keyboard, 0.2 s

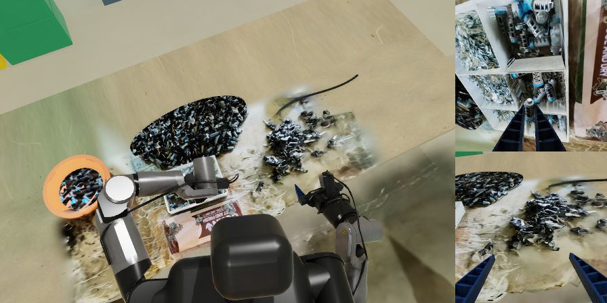R 281 1076 358, -31 57 76, 94 4 35, 101. L -156 1149 357, -22 96 19, 15 22 -96, 11. Camera 1215, -2 91 41, 100 2 0

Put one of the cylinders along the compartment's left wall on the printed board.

L> d6 r1 s6 x11
